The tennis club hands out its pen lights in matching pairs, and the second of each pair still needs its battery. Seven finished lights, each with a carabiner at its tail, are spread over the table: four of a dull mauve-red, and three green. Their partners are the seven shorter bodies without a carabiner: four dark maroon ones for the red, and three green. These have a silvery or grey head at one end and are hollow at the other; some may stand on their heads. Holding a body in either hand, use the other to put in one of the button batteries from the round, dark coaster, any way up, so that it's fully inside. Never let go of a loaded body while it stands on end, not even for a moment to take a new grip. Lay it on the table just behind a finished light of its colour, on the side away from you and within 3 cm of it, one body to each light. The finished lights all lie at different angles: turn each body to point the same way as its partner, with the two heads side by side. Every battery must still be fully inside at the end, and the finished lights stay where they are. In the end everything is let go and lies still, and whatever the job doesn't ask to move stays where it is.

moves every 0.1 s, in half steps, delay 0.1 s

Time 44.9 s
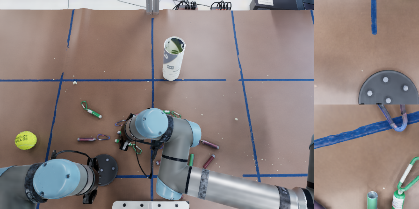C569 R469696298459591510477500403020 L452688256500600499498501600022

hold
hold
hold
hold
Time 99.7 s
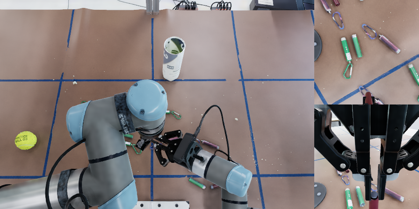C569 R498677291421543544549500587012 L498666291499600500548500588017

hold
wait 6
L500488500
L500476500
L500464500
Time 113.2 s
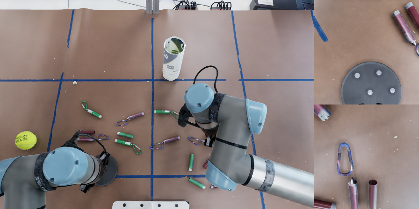C569 R560689295540591485537499593014 L455688262499600500548500588022

R500486502
R500492502
hold
hold
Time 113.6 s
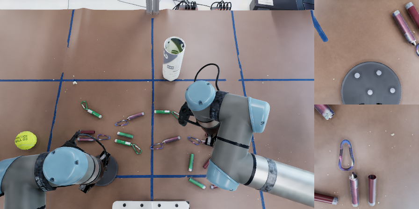C569 R560687295540591485537499593014 L455688262499600500548500588022

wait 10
R487504474
R456508413500504500500
R419510332500510500500
R393506259500514500500
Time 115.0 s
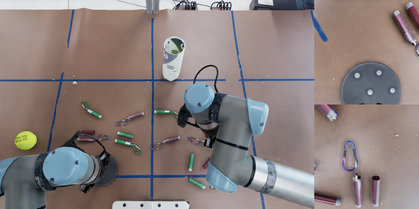C569 R559687292540591484538499593014 L455688262499600500548500588022

R410502292500512500500
R414496280500514500500
R435492318500512500500
R454492367500508500500
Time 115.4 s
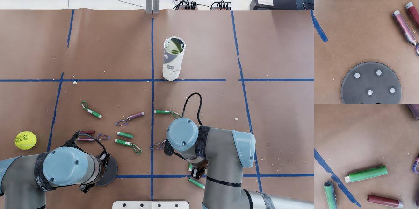C569 R546688263539590482543499590014 L455688262499600500548500588022

R472492413
R485494452
R493496476
R496496488
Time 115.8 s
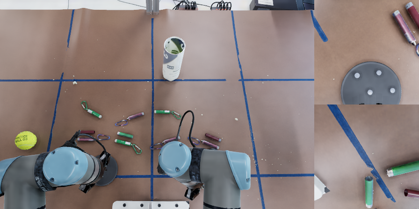C569 R543688254538590481545499589014 L455688262499600500548500588022

R498496494
hold
hold
hold
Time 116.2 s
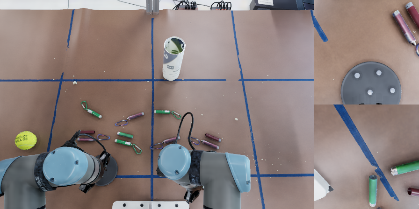C569 R542687252538590481545499589014 L455688262499600500548500588022

hold
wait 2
R500512502500500500514 L492508504
R502522504500500500514 L486516508
R502532504500500500514 L482524511
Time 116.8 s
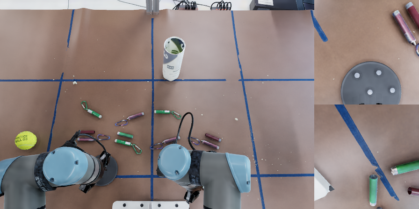C569 R542687252538591481545499589014 L455688262500600500548500588022

R502538504500500500514 L478532513
R504532502500500500506 L482528511
R504528502 L486524508
R504524500 L490522506
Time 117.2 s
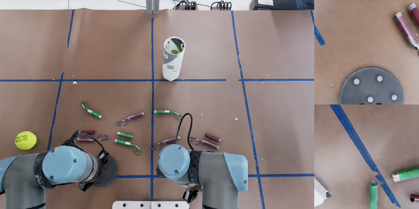C569 R542691253538591481545499589029 L453691263500600500548500588022

R504522500 L492520504
R504522500 L494520504
R504520500 L494518504
R502520498 L496518504
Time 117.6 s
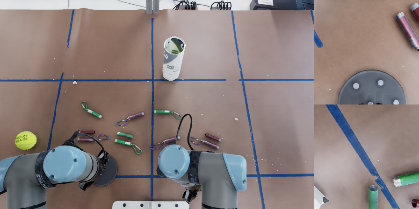C569 R542693253538591481545500589029 L452693264500600500548500588022

R502518498 L496516502
R502518498 L496514502
R502514498 L496512502
R504512500 L498510502
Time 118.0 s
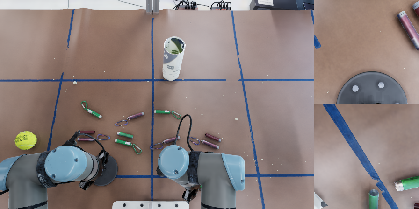C569 R542695253538591481545500589029 L452695264500600500548500588022

R504508500 L498506502
R504506500 L498504500
R504506500500500500471 L498502500500500500477
R502504498500500500471 L498502500500500500477
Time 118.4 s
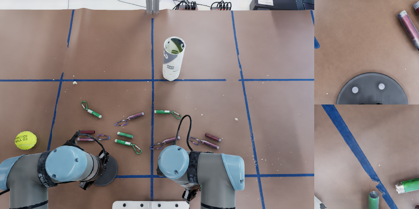C569 R542696253538591481545500589029 L452696264500600500548500588022

R502504498500500500471 L498502500500500500477
hold
R502502498500500500480 L498502500500500500487
R500502500500500500488 L500500500500500500492
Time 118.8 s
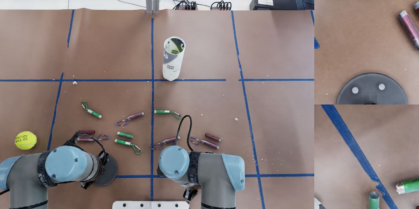C569 R543696253538591481545500589012 L452696264500600500548500588007

R500500500500500500488 L500500500500500500492
R500500500500500500488 L500500500500500500492
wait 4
R500494500 L500492500
R500486500 L500486500
R500474500 L500474500
R500462500 L502464500
R500454500 L502456502
